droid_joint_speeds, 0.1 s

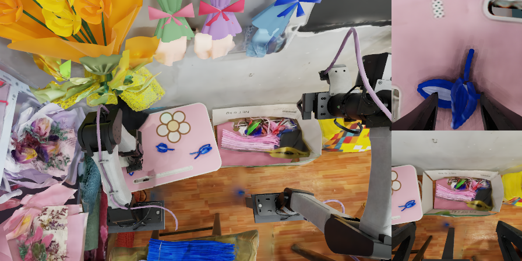R joints -12 75 90 -78 -6 -12, 281 -318 492, 46 0 -89, 2 -100 0, 90. L joints 4 141 41 5 -25 -102, 213 360 21, -12 41 -91, 97 25 -2, 46. Camera 59 36 1029, 29 -1 -96, -6 -100 -1

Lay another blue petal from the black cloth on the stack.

[0.00, 0.00, 0.00, 0.00, 0.00, 0.00, 0.00, -0.01, 0.02, 0.04, -0.01, 0.00, -0.01, 0.54]
